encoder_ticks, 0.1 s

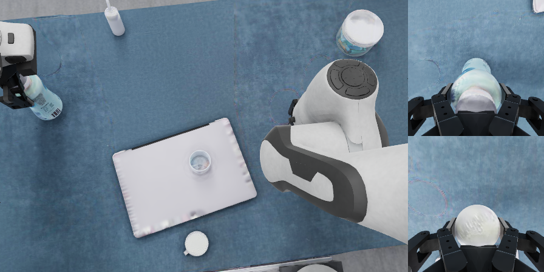R joints -3 -11 7 -167 3 156 43, 341 -236 101, 0 0 -100, -100 -4 0, 58. L joints 11 7 0 -133 0 140 53, 509 344 152, 0 0 -100, -100 -5 0, 64. Camera 142 -8 900, 28 -3 -96, -10 -99 0
2008,1919,2127,149,2083,3818,2536,58,2173,2130,2043,533,2047,3642,2648,64

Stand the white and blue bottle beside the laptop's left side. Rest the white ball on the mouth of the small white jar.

2031,1914,2147,152,2094,3811,2569,18,2168,2096,2039,487,2047,3653,2640,24
